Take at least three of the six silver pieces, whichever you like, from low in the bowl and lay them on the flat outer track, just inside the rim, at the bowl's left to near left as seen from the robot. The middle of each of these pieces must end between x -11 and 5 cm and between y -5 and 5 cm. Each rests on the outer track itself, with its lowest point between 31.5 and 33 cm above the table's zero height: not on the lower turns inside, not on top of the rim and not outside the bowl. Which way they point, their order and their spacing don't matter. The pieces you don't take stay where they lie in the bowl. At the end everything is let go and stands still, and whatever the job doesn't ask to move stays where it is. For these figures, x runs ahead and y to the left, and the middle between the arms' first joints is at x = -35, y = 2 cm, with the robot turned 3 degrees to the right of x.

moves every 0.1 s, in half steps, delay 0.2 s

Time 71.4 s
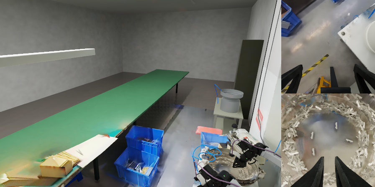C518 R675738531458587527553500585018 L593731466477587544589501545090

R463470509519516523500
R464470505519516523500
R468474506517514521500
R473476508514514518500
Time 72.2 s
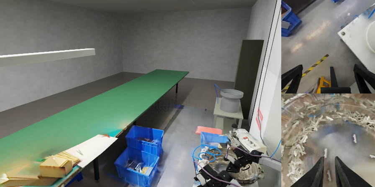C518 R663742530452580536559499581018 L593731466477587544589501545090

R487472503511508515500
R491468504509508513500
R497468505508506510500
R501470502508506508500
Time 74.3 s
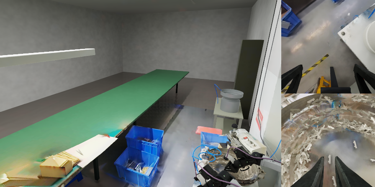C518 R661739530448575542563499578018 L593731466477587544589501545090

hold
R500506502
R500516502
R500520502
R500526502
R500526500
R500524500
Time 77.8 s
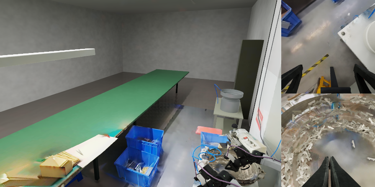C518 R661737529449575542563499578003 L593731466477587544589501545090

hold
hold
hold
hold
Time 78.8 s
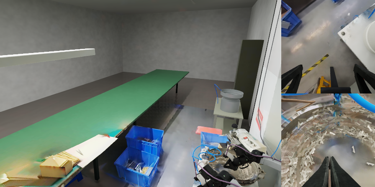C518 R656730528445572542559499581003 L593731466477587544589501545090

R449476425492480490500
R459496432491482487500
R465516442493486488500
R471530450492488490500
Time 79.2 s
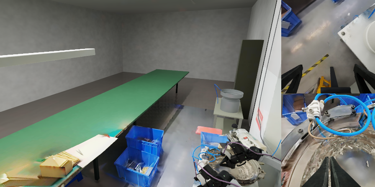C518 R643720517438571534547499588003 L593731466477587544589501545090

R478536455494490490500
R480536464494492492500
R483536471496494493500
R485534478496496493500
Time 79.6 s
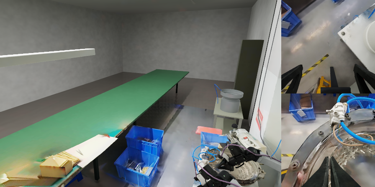C518 R638721511437572529540499592003 L593731466477587544589501545090

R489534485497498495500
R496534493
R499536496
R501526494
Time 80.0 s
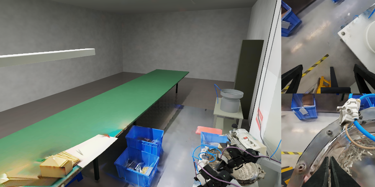C518 R636725509437573527538499592003 L593731466477587544589501545090

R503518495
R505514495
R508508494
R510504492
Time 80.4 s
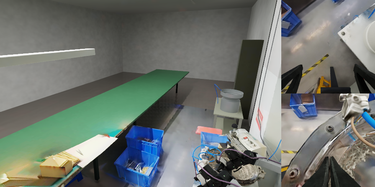C518 R635729509438574526538499592003 L593731466477587544589501545090

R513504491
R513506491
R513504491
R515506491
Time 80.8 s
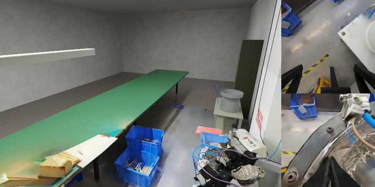C518 R635729509438573527538499592003 L593731466477587544589501545090

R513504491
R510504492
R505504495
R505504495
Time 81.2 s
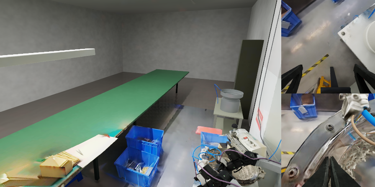C518 R636729509437573527539499592003 L593731466477587544589501545090

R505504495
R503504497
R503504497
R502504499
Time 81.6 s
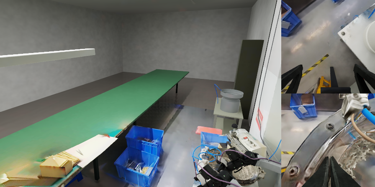C518 R636729508438573527539499592003 L593731466477587544589501545090

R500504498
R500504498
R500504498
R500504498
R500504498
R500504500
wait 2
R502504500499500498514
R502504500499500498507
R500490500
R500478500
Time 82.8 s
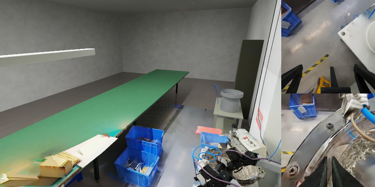C518 R636729508438574527539499592013 L593731466477587544589501545090

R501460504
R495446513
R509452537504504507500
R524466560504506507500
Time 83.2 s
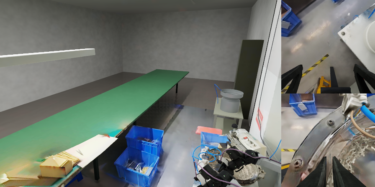C518 R638726507440576526539499592010 L593731466477587544589501545090

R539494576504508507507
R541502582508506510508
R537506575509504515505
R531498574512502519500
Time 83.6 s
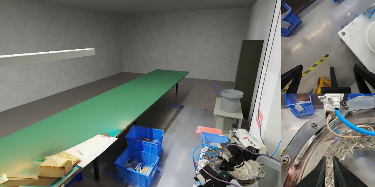C518 R645727516444578528544500590017 L593731466477587544589501545090

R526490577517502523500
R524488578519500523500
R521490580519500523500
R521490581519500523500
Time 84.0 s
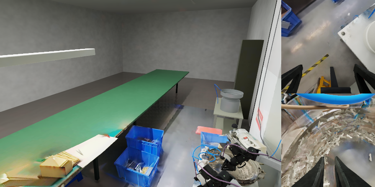C518 R654734526445578529549502587017 L593731466477587544589501545090

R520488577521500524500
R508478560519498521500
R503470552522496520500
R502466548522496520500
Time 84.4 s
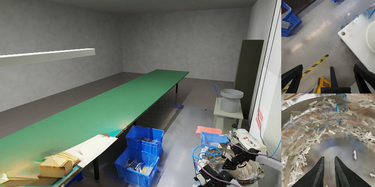C518 R660741535444576532553503585017 L593731466477587544589501545090

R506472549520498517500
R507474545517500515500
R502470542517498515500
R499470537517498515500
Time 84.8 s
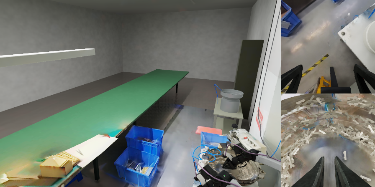C518 R662742540442574534553503585017 L593731466477587544589501545090

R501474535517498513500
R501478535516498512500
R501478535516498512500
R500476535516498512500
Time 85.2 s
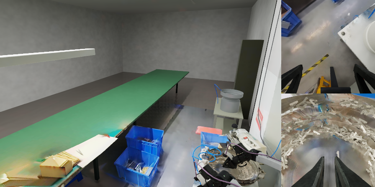C518 R664742542441573535554503584017 L593731466477587544589501545090

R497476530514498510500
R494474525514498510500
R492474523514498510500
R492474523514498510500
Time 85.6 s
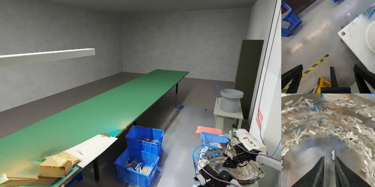C518 R665742544441572536554503584017 L593731466477587544589501545090

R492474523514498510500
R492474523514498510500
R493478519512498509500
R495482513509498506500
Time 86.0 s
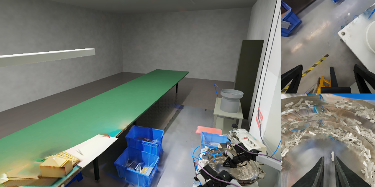C518 R664741545439570537554502584017 L593731466477587544589501545090

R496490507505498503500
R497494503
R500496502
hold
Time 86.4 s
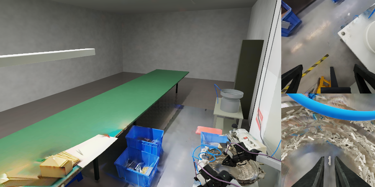C518 R664739547437567539553500585017 L593731466477587544589501545090

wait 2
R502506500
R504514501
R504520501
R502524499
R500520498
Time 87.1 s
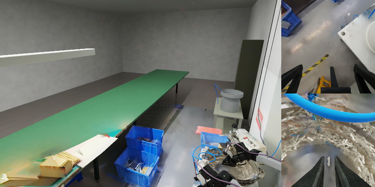C518 R664740547437567539553500585017 L593731466477587544589501545090

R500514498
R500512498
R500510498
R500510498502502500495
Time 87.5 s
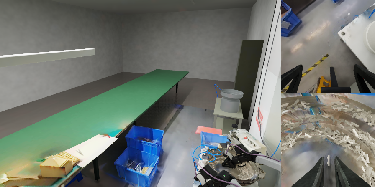C518 R664744547437568539553500585017 L593731466477587544589501545090

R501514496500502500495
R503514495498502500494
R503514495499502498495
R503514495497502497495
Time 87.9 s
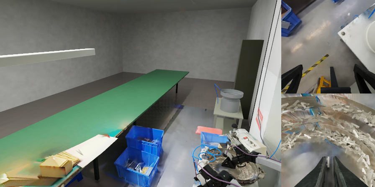C518 R664744547436566540553499585012 L593731466477587544589501545090

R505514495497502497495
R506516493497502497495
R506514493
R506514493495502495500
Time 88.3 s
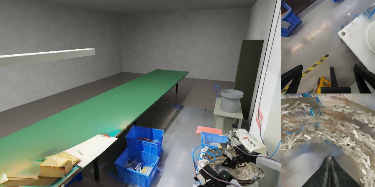C518 R663744548436565540552499585003 L593731466477587544589501545090

R505514495495502495500
R505500495495502495507
R507484496495502495500
R505460495495502497500
R503438497
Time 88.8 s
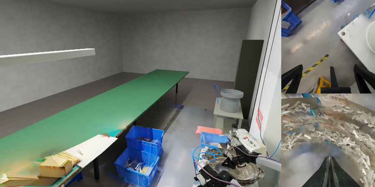C518 R664744547436566541553499585003 L593731466477587544589501545090

R497442503
R495464505
R495492505
R495498505
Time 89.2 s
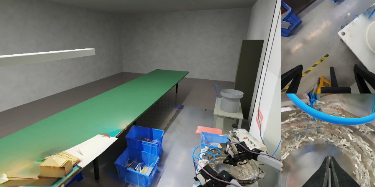C518 R665736546437567540553499585003 L593731466477587544589501545090

R492494508
R491490510
R491488510
R494486509
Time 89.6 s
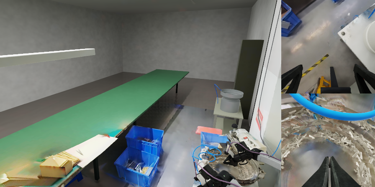C518 R665738546438568539553500584003 L593731466477587544589501545090

R495488505
R497494503
hold
hold
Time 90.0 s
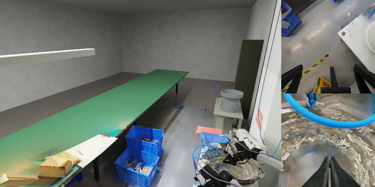C518 R665736547438567540554500584003 L593731466477587544589501545090

hold
R489480477500490498500
R483460452499480498500
R477454428499472496500
R474462407498466493500
R477478395494464490500
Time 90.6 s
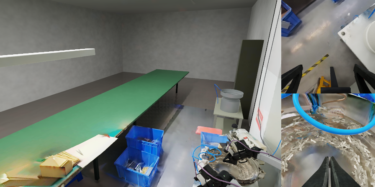C518 R662730544435566538550499587003 L593731466477587544589501545090

R489484413494472492500
R491476411496472493500
R491474405498472493500
R486468391500466494500
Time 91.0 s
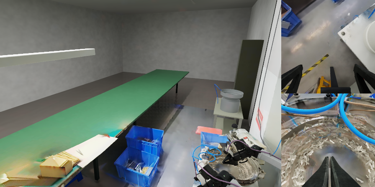C518 R658729534433570527538500593003 L593731466477587544589501545090

R492472409501472496500
R496476410501472496500
R494480408499472496500
R487480394500468494500
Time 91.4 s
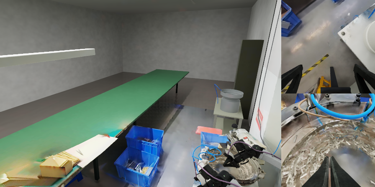C518 R654725522432571518525500597003 L593731466477587544589501545090

R493480412501474496500
R498490419501476496500
R504498427501478496500
R501504428501478496500
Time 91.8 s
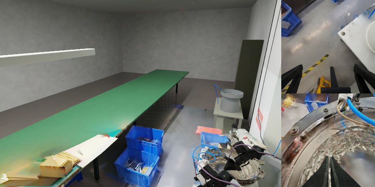C518 R650724510432573509513500599003 L593731466477587544589501545090

R502508433501478496500
R506514444500482494500
R508514452500484494500
R512512462499488496500
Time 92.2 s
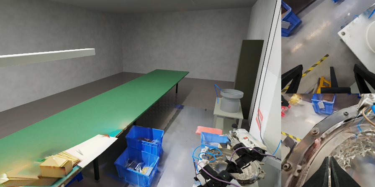C518 R647724501432573503504500600003 L593731466477587544589501545090

R514516470499490496500
R516520477499492496500
R515520481500494498500
R513514483500494498500
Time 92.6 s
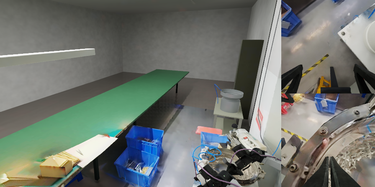C518 R647727499433575500501501600003 L593731466477587544589501545090

R512510484502494500500
R509508488503494503500
R510508486503494503500
R510504486501494502500
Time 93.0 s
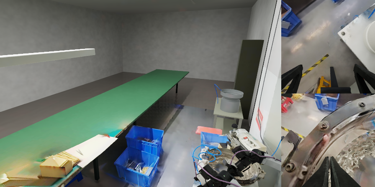C518 R648729499434575500501501600003 L593731466477587544589501545090

R509502488
R510504486
R510504486
R509504488
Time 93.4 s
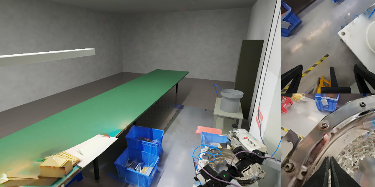C518 R648729499433574500501500600003 L593731466477587544589501545090

R509502488
R508502492
R506502493
R505502495
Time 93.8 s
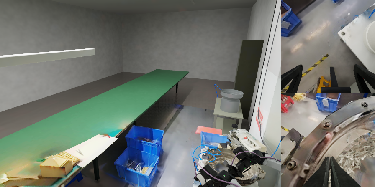C518 R648729498432574499499500600003 L593731466477587544589501545090

R505504497
R503502497
hold
hold
